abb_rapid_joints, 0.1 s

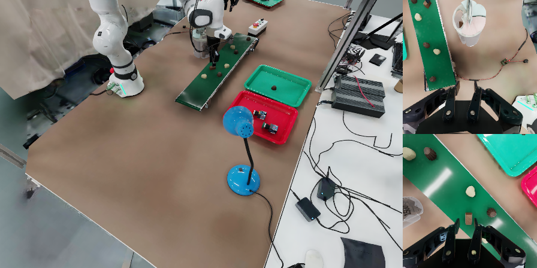R joints 24 8 16 -137 -4 144 -2, 377 -200 108, 0 0 -100, 72 -70 0, 42. L joints -13 -29 -31 -154 -31 129 84, 266 229 216, -5 -17 -98, -96 27 0, 42. Camera 851 -1154 861, -30 50 -81, 87 49 -2
T_ROB_R: MoveAbsJ [24.4,7.7,16.0,-137.1,-3.7,144.1,-2.5], vmax, fine, tool0;
T_ROB_R: g_MoveTo 42.2;
T_ROB_L: MoveAbsJ [-13.4,-28.7,-31.0,-153.8,-31.1,129.1,83.7], vmax, fine, tool0;
T_ROB_L: g_MoveTo 42.2;

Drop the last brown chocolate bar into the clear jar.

T_ROB_R: MoveAbsJ [24.4,8.9,15.7,-137.8,-4.3,145.8,-1.8], vmax, fine, tool0;
T_ROB_R: g_MoveTo 42.3;
T_ROB_L: g_MoveTo 41.8;
